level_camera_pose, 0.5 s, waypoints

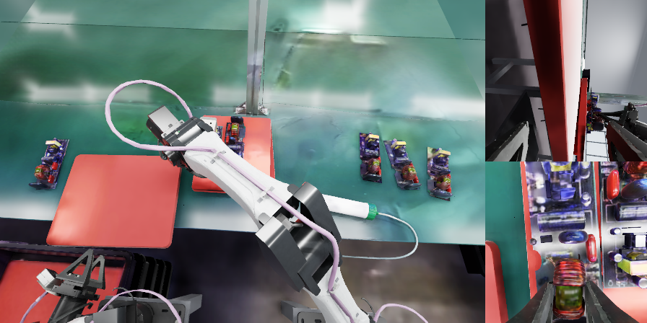R -98 593 300, 6 92 40, 99 -2 -11, 22. L -377 671 53, 18 14 97, 2 -99 14, 56. Camera 696, 0 90 44, 100 0 0
R476648325506592540599498489022 L406668263518514597502401514056

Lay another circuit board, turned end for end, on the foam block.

R475650325507592540599499486008 L406668263517514597502401514056
